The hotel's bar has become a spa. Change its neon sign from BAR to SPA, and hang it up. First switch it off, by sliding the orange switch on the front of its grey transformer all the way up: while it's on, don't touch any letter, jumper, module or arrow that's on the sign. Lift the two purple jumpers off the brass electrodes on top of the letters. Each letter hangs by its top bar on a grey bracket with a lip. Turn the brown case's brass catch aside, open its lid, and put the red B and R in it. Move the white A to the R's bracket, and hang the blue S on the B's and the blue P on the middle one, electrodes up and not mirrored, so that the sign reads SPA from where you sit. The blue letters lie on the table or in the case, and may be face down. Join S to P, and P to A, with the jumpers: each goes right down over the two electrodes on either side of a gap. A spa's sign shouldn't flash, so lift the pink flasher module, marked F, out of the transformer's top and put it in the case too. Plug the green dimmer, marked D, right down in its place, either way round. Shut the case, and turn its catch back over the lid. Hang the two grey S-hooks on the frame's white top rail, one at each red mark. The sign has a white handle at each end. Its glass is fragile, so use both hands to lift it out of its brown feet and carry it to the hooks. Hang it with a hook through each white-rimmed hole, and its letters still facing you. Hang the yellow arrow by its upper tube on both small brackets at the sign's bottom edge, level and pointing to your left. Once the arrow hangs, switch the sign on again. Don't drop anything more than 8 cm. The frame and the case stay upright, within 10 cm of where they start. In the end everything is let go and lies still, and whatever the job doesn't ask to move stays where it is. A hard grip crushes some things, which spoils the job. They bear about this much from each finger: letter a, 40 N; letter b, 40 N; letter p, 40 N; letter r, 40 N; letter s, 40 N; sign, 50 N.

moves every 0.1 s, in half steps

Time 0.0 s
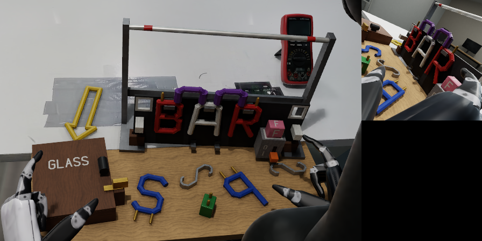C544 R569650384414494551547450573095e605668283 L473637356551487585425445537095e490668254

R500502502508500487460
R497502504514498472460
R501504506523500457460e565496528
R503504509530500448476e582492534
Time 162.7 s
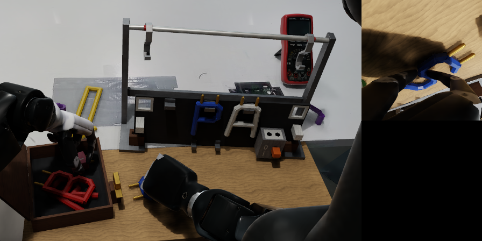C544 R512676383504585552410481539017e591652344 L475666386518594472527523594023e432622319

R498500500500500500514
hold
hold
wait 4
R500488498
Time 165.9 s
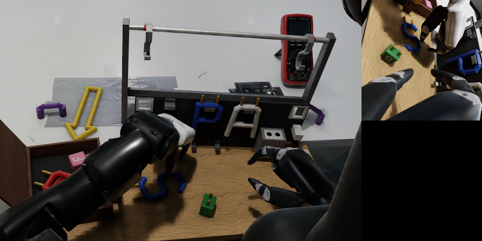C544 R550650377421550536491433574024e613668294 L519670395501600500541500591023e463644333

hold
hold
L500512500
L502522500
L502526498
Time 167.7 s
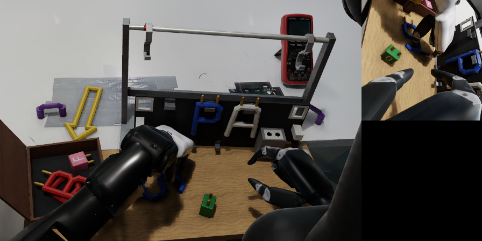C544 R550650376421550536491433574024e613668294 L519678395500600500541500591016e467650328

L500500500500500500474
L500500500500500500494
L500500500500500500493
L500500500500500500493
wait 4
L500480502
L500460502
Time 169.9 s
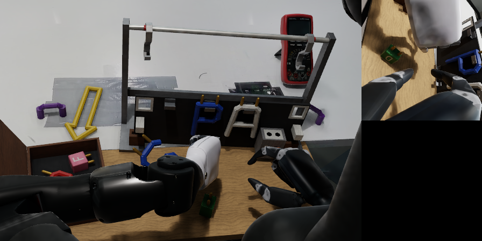C544 R550650376421550536491433574024e613668294 L520664388457560568590519539010e456633338

L488490514529542547493e475422533
L486488524531542547493
L485490530529542547493
L483496532527540547493e488428527
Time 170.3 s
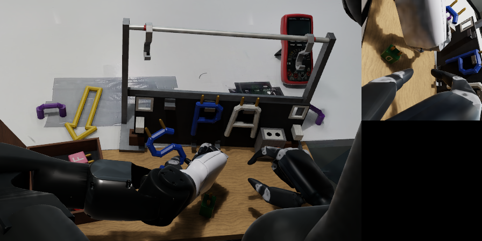C544 R550650376421550536491433574024e613668294 L520662392468531589589541517010e453621343

L482492542529540547493e494418529
L482488552531540547493
L482488554528534541493
L480492550523530536493
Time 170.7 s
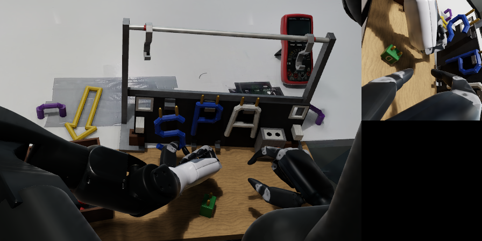C544 R550650376421550536491433574024e613668294 L519661400490506599577563504010e453610347

L484492540516522527493e515438524
L485492532511514518493e520440525
L495488521509508509493
L502490510
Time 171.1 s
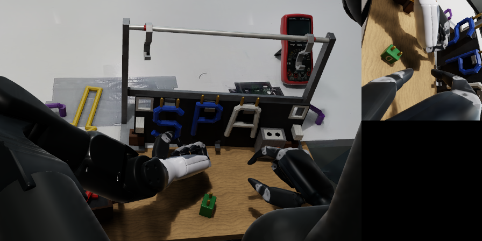C544 R550650376421550536491433574024e613668294 L517661405498498600570571503010e455602350

L504496501
L502496500
L502496502
L502496502
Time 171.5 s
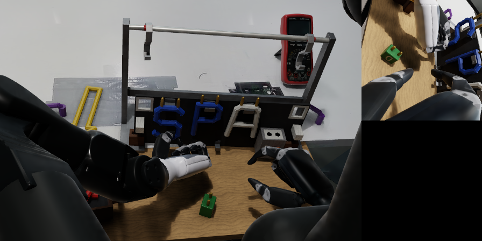C544 R550650376421550536491433574024e613668294 L517661405498498600570571503010e455602350

hold
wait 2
L501500506498500500493
L500502512
L498500512498498500493
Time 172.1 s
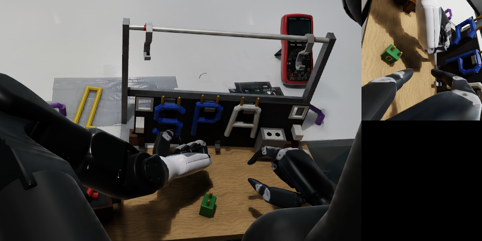C544 R550650376421550536491433574024e613668294 L517661407499498600570571502010e456601351

L498500514e516478513
L498498516e520474515
L499496518
L498496512
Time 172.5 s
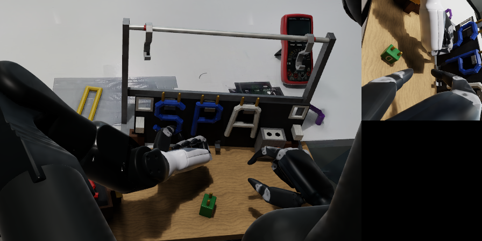C544 R550650376421550536491433574024e613668294 L517661409499499600570571501010e458598353

L499500510
L498500514
L498500516
L498500512e511488508
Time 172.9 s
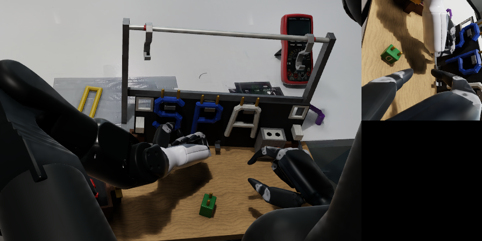C544 R550650376421550536491433574024e613668294 L517661411498499600570571502010e459598353

L499506504e511492506
L500510500
L496512499
L496514501
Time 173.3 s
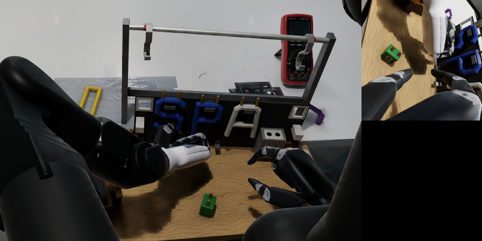C544 R550650376421550536491433574024e613668294 L517662412499500600570571501010e461597354

L496516499
L498514498
L498508498
hold
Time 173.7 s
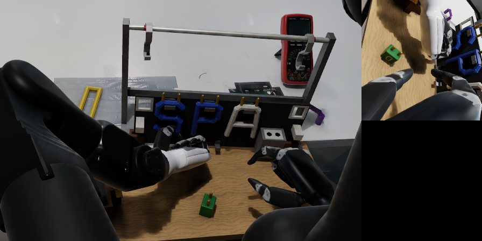C544 R550650376421550536491433574024e613668294 L517663412499500600570571501010e461598354

L496502499
L496502499
hold
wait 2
R531492511504508501500 L498502500498500500522
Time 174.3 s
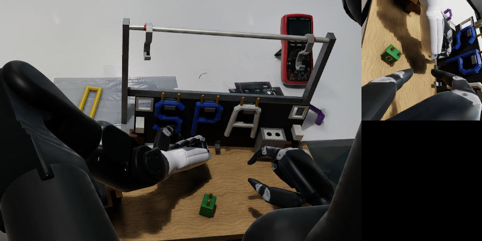C544 R550650377421549537492433574024e614668293 L517663412498499600570571502010e461599354

R560484519508516501500 L498502500498500500522
R597476531510522499500 L498502500500500500514
R616474535510522499500
R616476535510522498500 L499500490
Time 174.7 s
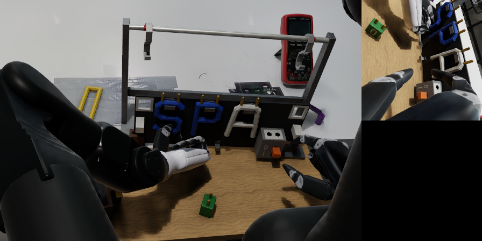C544 R569645383427545551504428570024e620667292 L517664411498500600571571501022e461599354

R606482532509520497500 L499498480
R575488523509516497500 L500500458
R554492516507514497500e509496493 L495502441
R523500506502506498500 L498504445488488484500
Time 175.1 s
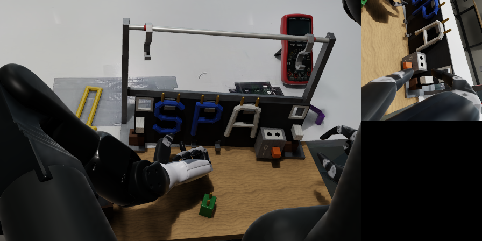C544 R582641387433543561510424564024e626665291 L518664403497501600572570502022e459600353

R506502501 L498504457479476465500e480522485
R498504500 L501500468475466452500
R498502500 L501504466471464449500
L501504466469462447500
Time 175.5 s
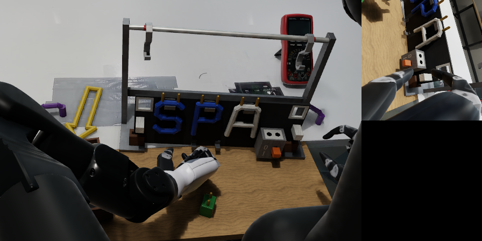C544 R583641387433542561511424564024e626665291 L518665396479523595589544509022e455605350

L497504469467462449500
L496504473467462451500
L498502475467462451500e469552463
L500504476465462452500e470558457
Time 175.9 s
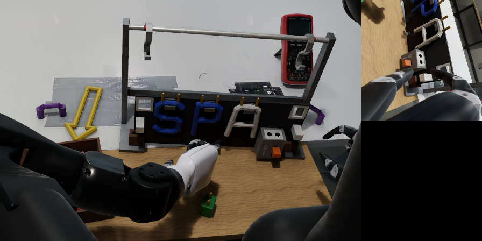C544 R583641387433543561510424564024e626665291 L519665391470550581595519524022e451612345

R498500500 L496508475461462452500
L497506479461464452500
L500500484463466452500e480550459
L500502486461466452500e485560453
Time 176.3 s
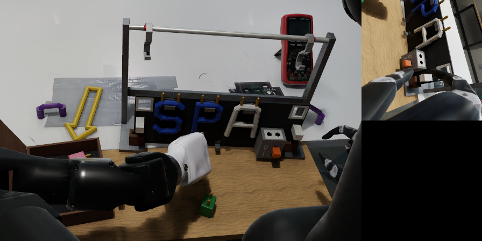C544 R583641387433543561510424564024e625665291 L520667386476583550588496548022e447621338

R500498500 L498508484459464451500
L498508486458466453500
L499506490460466454500
L503506492460468454500e505566452
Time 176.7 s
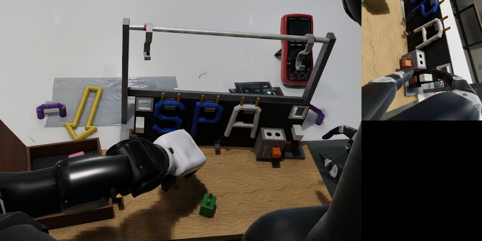C544 R583641387433543561510424564024e625665291 L521668383499598519571487569022e446630331

L505508491458468453500e514578445
L515514484455470449500
L517516482457472449500
L516514488459470449500e528566450
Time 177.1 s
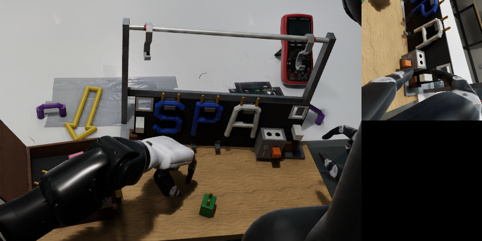C544 R583641387433543561510424564024e625665291 L523669380532594493551489585022e448642322

L518514487459470447500e539574445
L523514483463474450500
L521516483468478457500
L518510490478484468500
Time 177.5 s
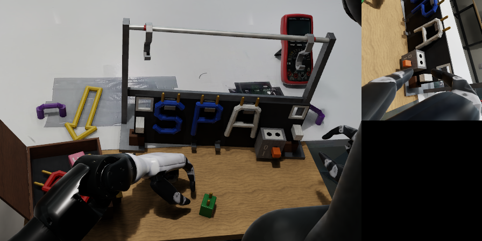C544 R583641387433543561510424564025e625665291 L526672377561576479534498594022e454652313

L513508494487488478500e533536470
L508502499494494487500e525524481
L507500497497498493500
L504498499
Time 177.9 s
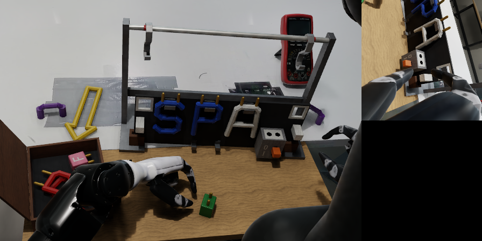C544 R583641387433543561510424564025e625665291 L527672377568570480529499596022e457656310

hold
L504498499
L504498499
hold
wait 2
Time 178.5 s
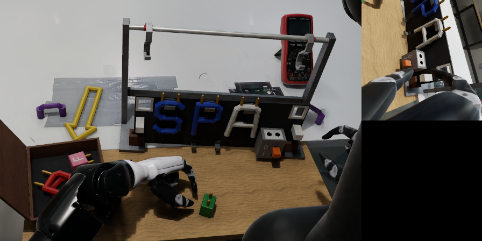C544 R583641387433543561510424564025e625665291 L527672377568570479530499596022e458656310

L511504496500500500527
L519508495500500500527
L523510493500500500516
L521508493500500500505e530520490
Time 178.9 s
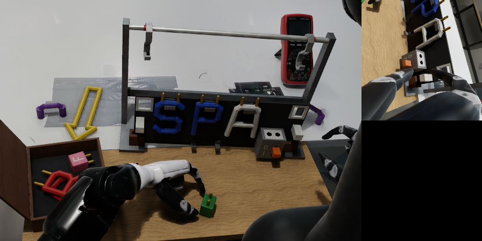C544 R583641387433543561510424564025e625665291 L530674376568571479530500595046e460658310

L515506494e532522489
L517504494
L515506494
L515506496
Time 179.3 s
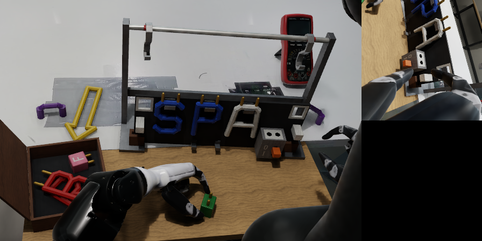C544 R583641387433543561510424564025e625665291 L533675375568570479530500596046e465661308

L511504496e528516490
L507502497e524514491
L504498499
hold
